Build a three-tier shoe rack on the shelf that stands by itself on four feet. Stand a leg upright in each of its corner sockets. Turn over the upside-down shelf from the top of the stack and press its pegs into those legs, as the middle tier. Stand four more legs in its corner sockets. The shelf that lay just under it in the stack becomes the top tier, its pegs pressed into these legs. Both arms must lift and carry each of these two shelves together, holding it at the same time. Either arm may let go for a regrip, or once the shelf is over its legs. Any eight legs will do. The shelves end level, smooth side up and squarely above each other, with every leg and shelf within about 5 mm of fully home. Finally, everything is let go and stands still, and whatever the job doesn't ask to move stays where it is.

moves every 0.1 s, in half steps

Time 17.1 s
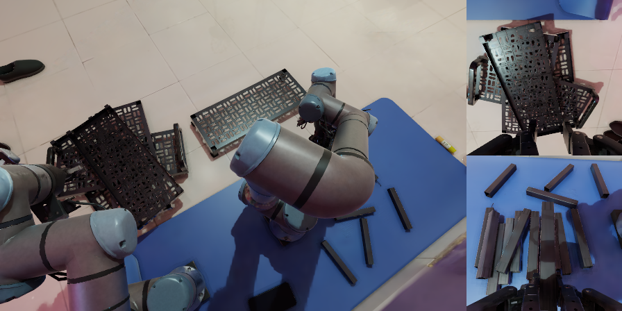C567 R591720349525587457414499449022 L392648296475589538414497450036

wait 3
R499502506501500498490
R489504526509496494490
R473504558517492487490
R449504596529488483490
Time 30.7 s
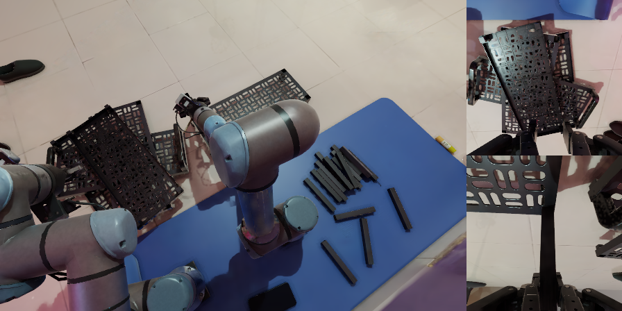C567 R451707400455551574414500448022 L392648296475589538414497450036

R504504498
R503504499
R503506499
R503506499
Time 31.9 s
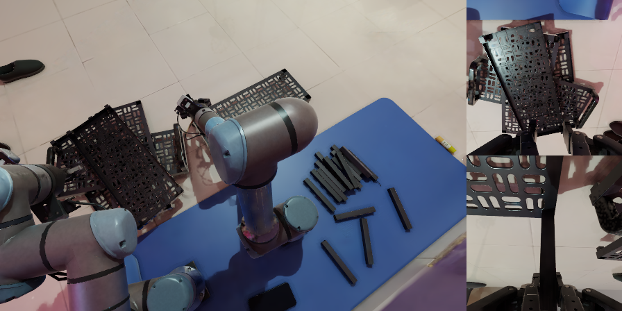C567 R451709400455551574414499448022 L392648296475589538414497450036

R500500500501500503524
R500500500501500503524
R500500500499500502524
R500500500499500502524
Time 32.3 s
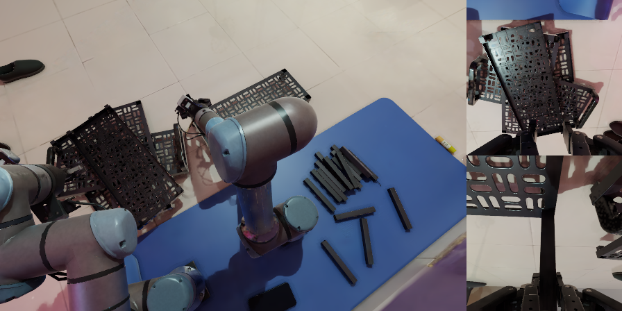C567 R452709400455550574414499448022 L392648296475589538414497450036

R500500500500500500523
R500498500500500500507
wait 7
R504492493
R508484486
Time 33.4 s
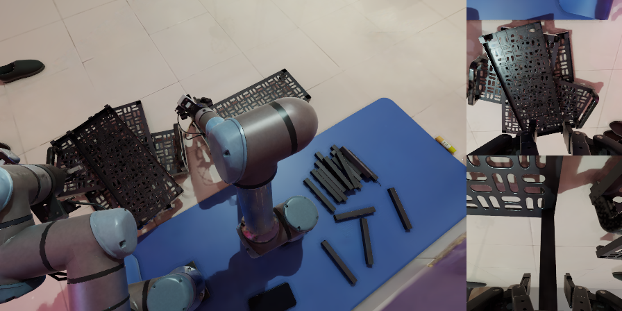C567 R452709400455550574414499448045 L392648296475589538414497450036

R510480480
R514474478
R516472475
R517468473
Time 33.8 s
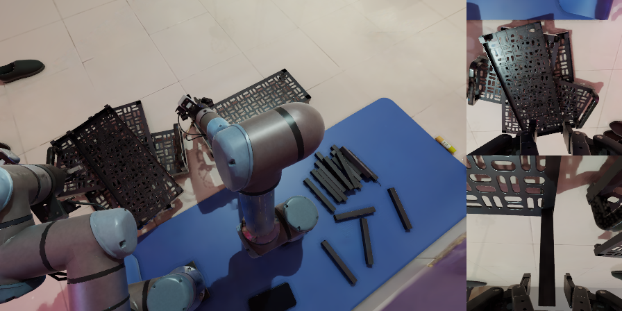C567 R453706397455550574414499448045 L392648296475589538414497450036

R517466473
R518466471
R518466471
R515472476
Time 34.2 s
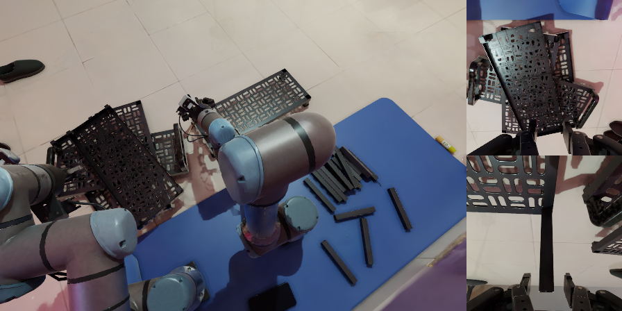C567 R455701394455550574414499448045 L392648296475589538414497450036

R511480483
R506488490
R503494495
R502498497
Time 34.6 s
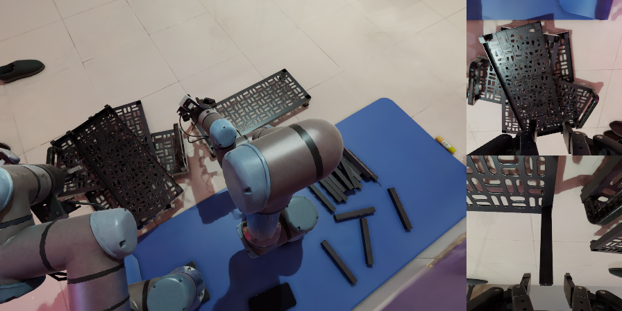C567 R456699392455550574414499448045 L392648296475589538414497450036

hold
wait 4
R506504506499502497500
R524510518497504493500
R551522535495510485500
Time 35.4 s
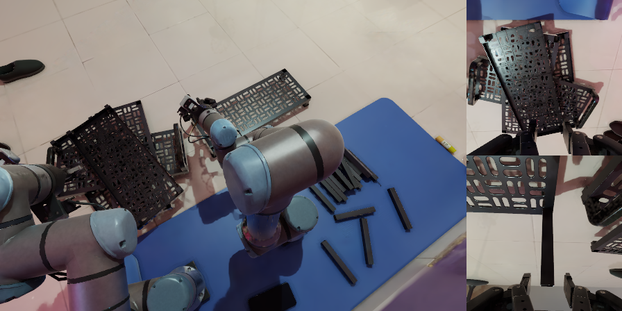C567 R457700393456551574414499449045 L392648296475589538414497450036

R588534555492514476500
R628548571488520466500
R670560583483524456500
R711572585475528446500
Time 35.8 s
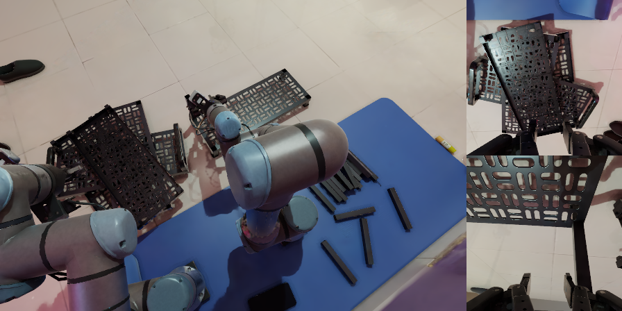C567 R471706400468560574411509455045 L392648296475589538414497450036

R749580578466530441500
R701562555472524454500
R723566540465524450500
R745568519459524448500
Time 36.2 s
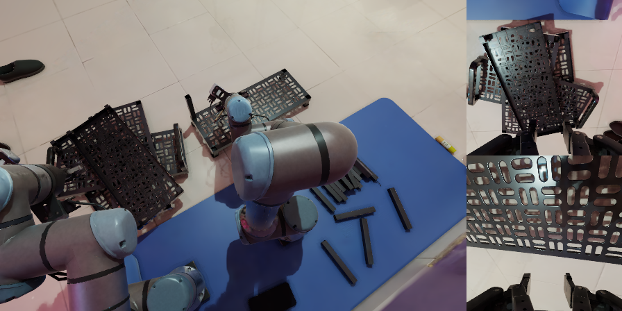C567 R498715408491573567410523463045 L392648296475589538414497450036

R699552509464518459500
R730556491455518455500
R751556464446518454500
R704544465456514465500
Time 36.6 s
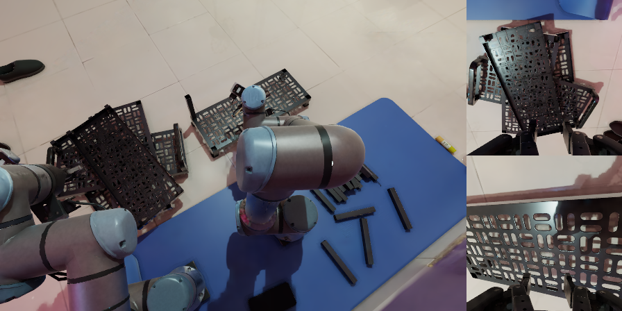C567 R526722408512584553413534465045 L392648296475589538414497450036

R727544439445514463500
R739540409437514465500
R691530421448510474500
R703526394438510475500
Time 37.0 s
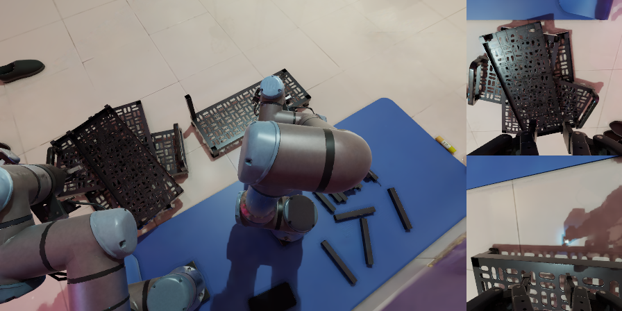C567 R552727400527591531416538462045 L392648296475589538414497450036

R703520368433508479500
R710514339423506483500
R662508366438504490500
R652500352435504495500
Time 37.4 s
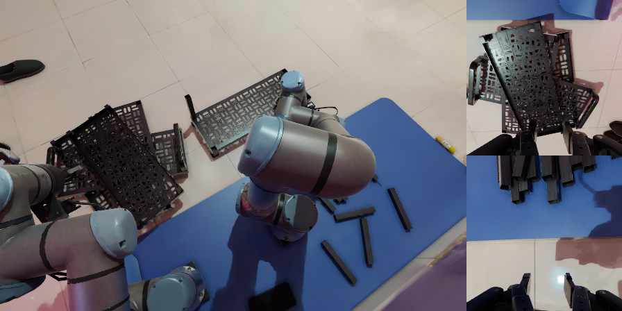C567 R574730385534594507417533455045 L392648296475589538414497450036

R635494344436504500500
R629486331433502505500
R617482328434502511500
R598476335439500514500
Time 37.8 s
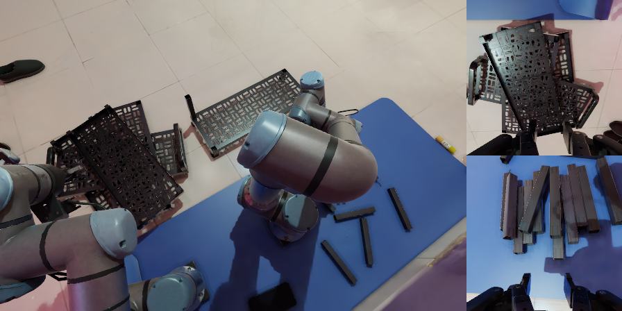C567 R592729364533592478416518448045 L392648296475589538414497450036

R577476355448500515500
R558476381458500514500
R538480413469500511500
R523486444481500507500
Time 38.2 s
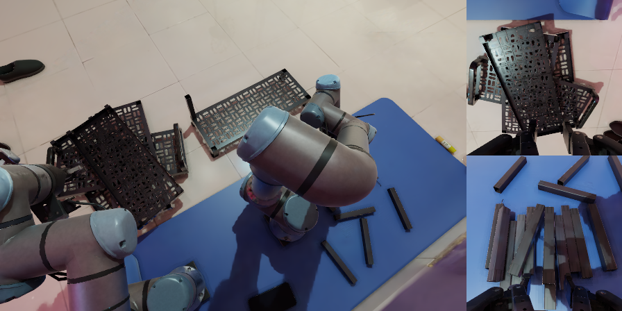C567 R599727350528588462416504447045 L392648296475589538414497450036

R513490468488500504500
R507494485
R504496493
R503498499
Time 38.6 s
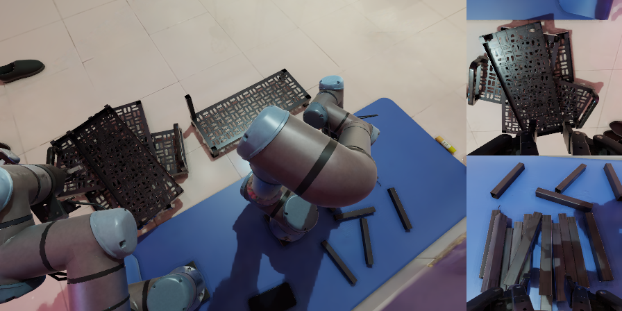C567 R600726346526587458415500447045 L392648296475589538414497450036

R503498499
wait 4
R504512498
R513538487
R525572471
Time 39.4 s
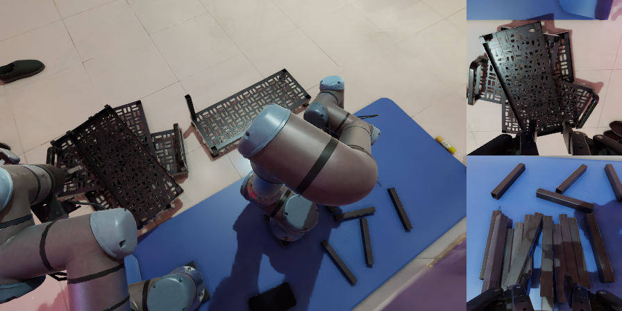C567 R601726346527586457416499447045 L392648296475589538414497450036

R531600454503500499500
R531608444
R524594447
R516566460
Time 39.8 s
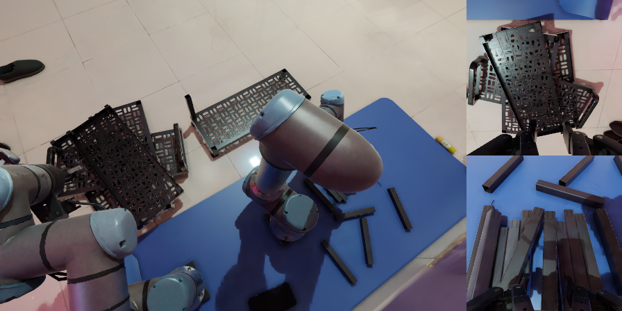C567 R605739340527587458416500447045 L392648296475589538414497450036

R509540475
R504522486
R500510493
R500506496
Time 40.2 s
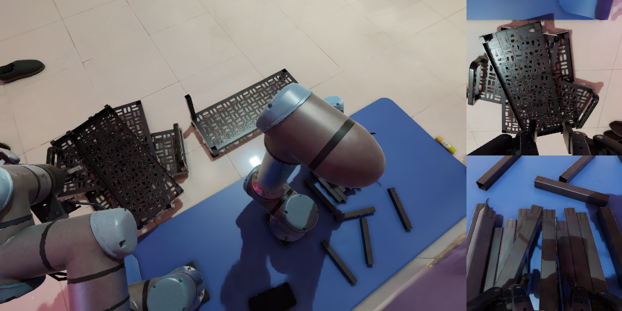C567 R606742338527587458416500447045 L392648296475589538414497450036

hold
hold
hold
hold
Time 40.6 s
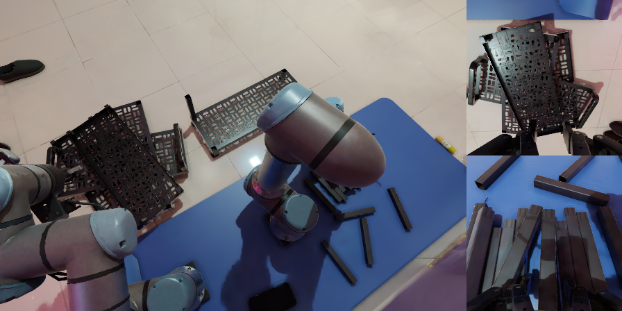C567 R606743337527587458416500447045 L392648296475589538414497450036

R499498502500500500460
R499498502500500500460
R499498502500500500460
hold
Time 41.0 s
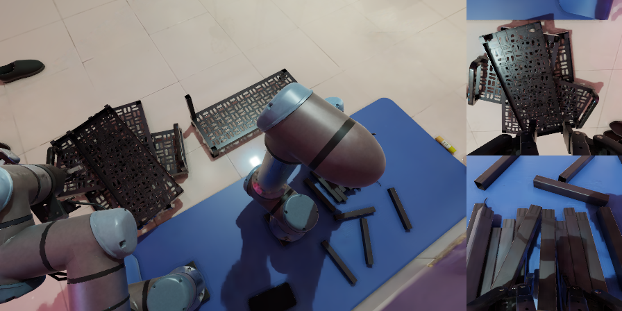C567 R606743337527587458415500447030 L392648296475589538414497450036

R501498503500500500463
R500498500500500500478
R500500500500500500478
R500500500500500500478
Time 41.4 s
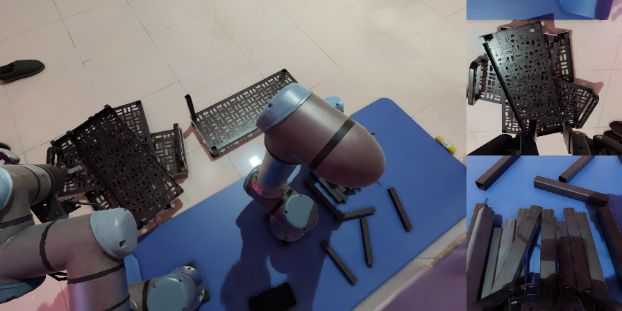C567 R606742338527587458415500447022 L392648296475589538414497450036

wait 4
R500488500
R500476500
R500464500
R500458500
R500454500
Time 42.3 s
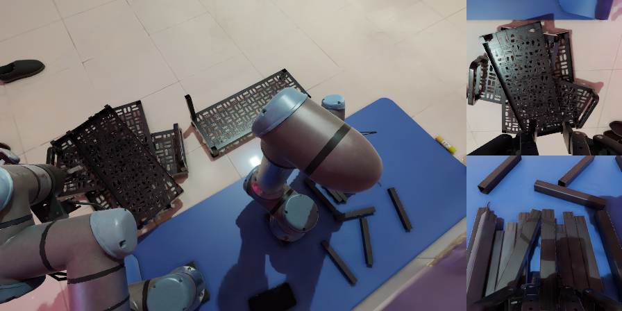C567 R606739338527587458415500447022 L392648296475589538414497450036

R500452500
R500450500
R500456500
R500456500
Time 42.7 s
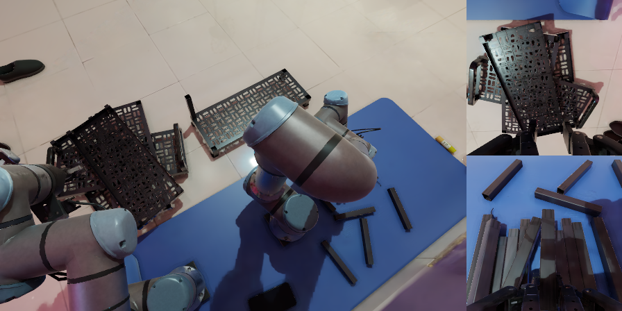C567 R606734338527587458415500447022 L392648296475589538414497450036

R500454500
R500452500
R500450500
R498450499
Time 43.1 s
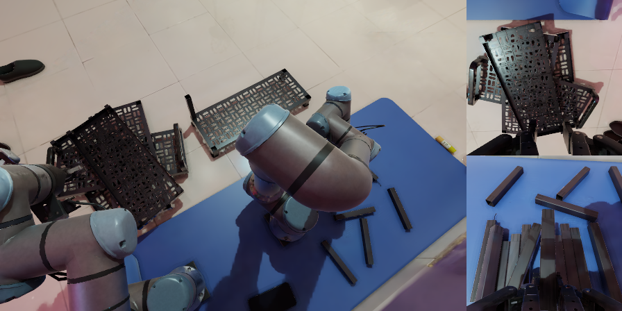C567 R606729338527587458415500447022 L392648296475589538414497450036

R498450499
R498450499
R500456500
R500468500
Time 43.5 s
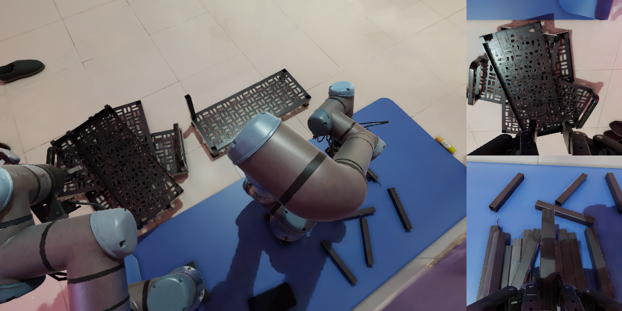C567 R606722338527587458415500447022 L392648296475589538414497450036

R500480500
R500488500
R500494500
hold
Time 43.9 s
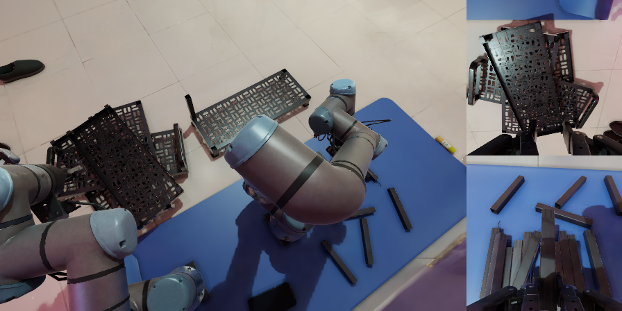C567 R606720338527587458415500447022 L392648296475589538414497450036

hold
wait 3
R483500504500494507490
R445496513499480528490
R389484523499460554490
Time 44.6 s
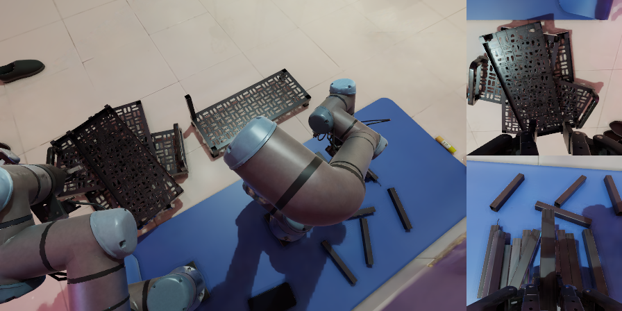C567 R604720338524588459417497444022 L392648296475589538414497450036

R339470527502442577490
R314456525502436586490
R331456517504444576490
R376464510504460554490
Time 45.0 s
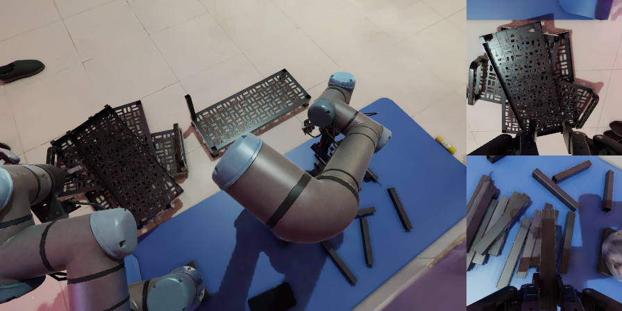C567 R586717341507592462435476428022 L392648296475589538414497450036

R421476505502476534490
R458486502503486518490
R480492502502494508490
R493496500
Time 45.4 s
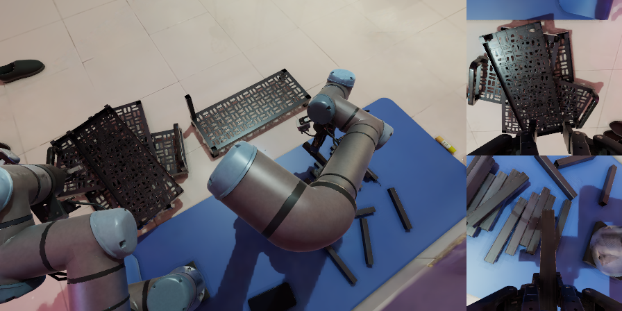C567 R577714342497593464446468422022 L392648296475589538414497450036

R497498501
hold
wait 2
R492502502500496504490
R463506510500488514490
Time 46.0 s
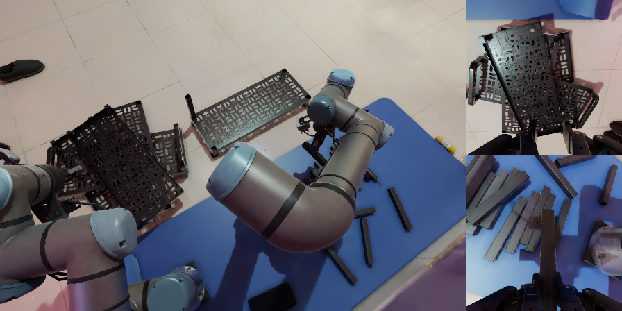C567 R576714342497593464447468421022 L392648296475589538414497450036

R419512520503474533490
R367516532506458551490
R314516537509444572490
R268510539513432588490
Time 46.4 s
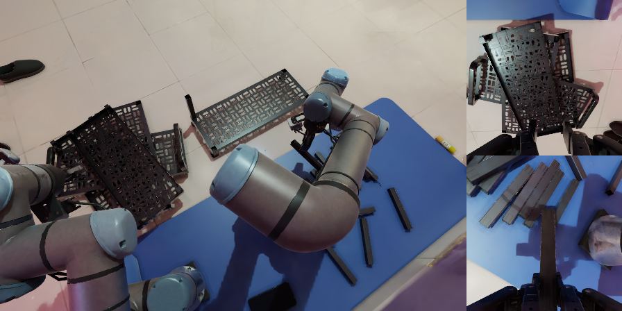C567 R562715345484592465467462414022 L392648296475589538414497450036

R230496532518426603490
R284492521515442582490
R271478512516442588490
R263464502518444592490
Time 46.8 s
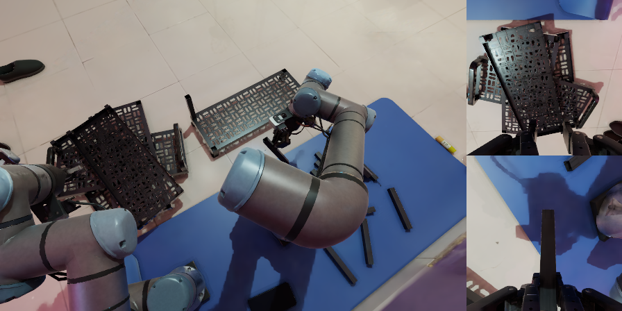C567 R537715348463585464503462408022 L392648296475589538414497450036

R246450494521444598490
R299456492517456579490
R303448487518462577490
R316444484517466574490
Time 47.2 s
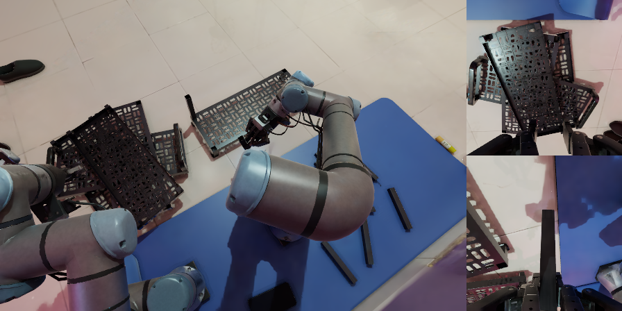C567 R510710348442570459535476409021 L392648296475589538414497450036

R325440482516470572490
R345444483515476563490
R382456485512484548490
R422470489509490531490
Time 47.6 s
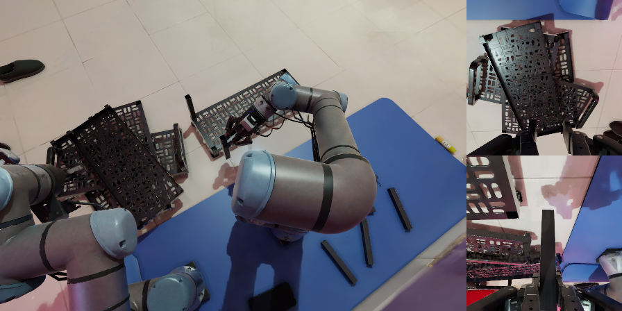C567 R488702346428554456550496414021 L392648296475589538414497450036

R455484493505494518490
R476492497502498508490
R489496498
R496498500
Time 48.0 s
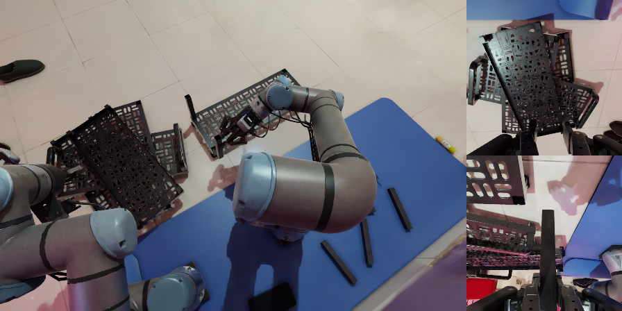C567 R484701345426550455552500414021 L392648296475589538414497450036

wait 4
R497506501503500499490
R492514502512498496490
R482528503524498492490
R470536503536498487490
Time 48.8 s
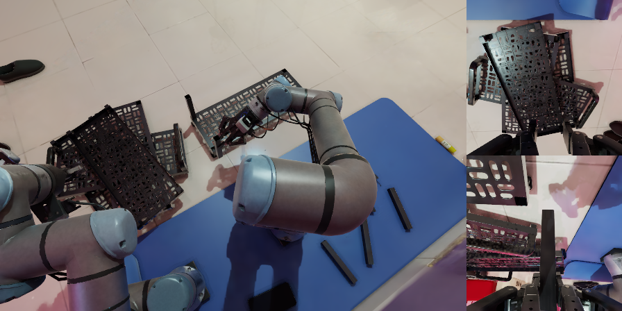C567 R483702346427553457552503415021 L392648296475589538414497450036

R461540506547498485490
R453538508554498485490
R451530510558498487490
R455520507553500491490
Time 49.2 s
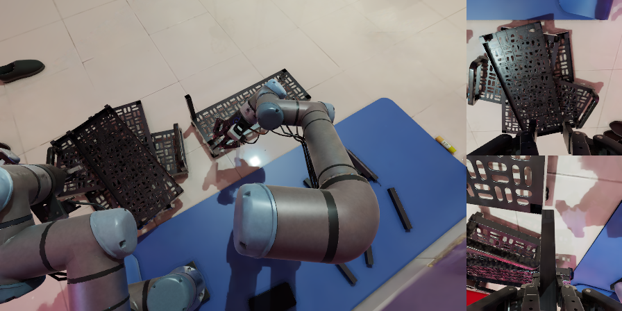C567 R478707346431566469554517417021 L392648296475589538414497450036

R464510505542500493490
R475504503528500496490
R486502500517500499490
R491502499510500499490
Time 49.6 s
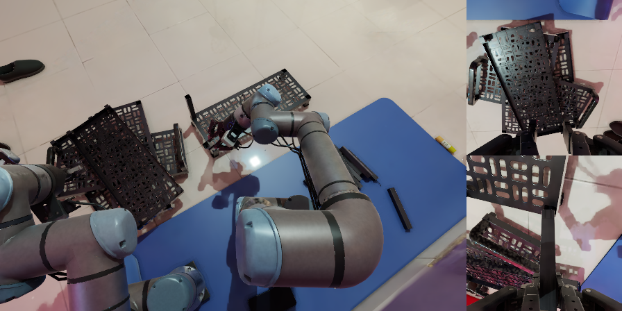C567 R474708347433571479554528420021 L392648296475589538414497450036

R496500500
hold
hold
hold
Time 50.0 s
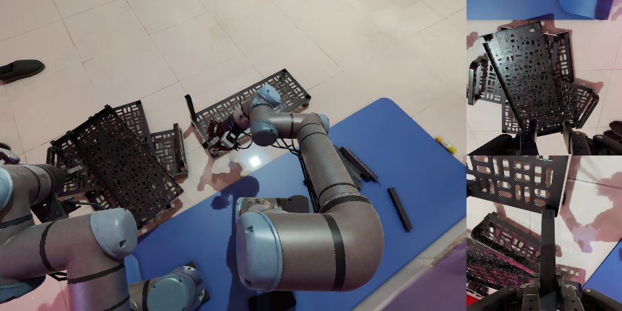C567 R474708347433571480554529421021 L392648296475589538414497450036

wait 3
R502506501
R502512501
R502514501
R502516501
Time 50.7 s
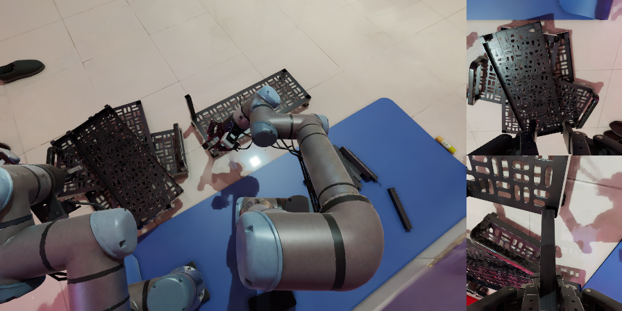C567 R474708347433571480554529421021 L392648296475589538414497450036

R502514501
R502512501
R502508501
R502506501
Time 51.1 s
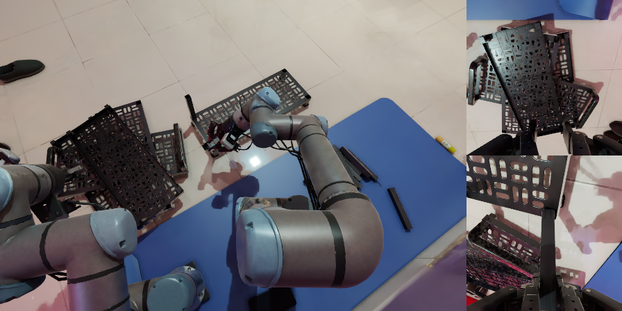C567 R474710347433571480554529421021 L392648296475589538414497450036

R501502498
R500502496
R500500496497502501490
R500498496494502501490
R502496501489502503490
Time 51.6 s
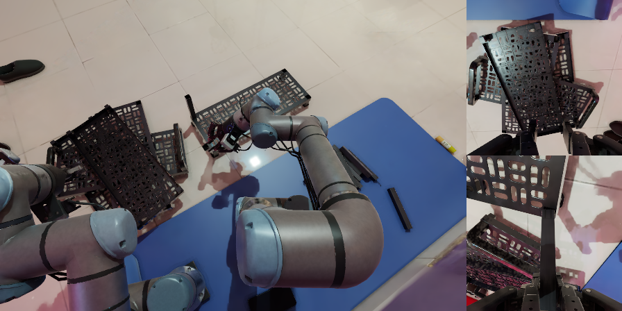C567 R474710346432571480554528421021 L392648296475589538414497450036

R502494508482500505490
R503494514478500505490
R504492519475500506490
R504494517478500505490
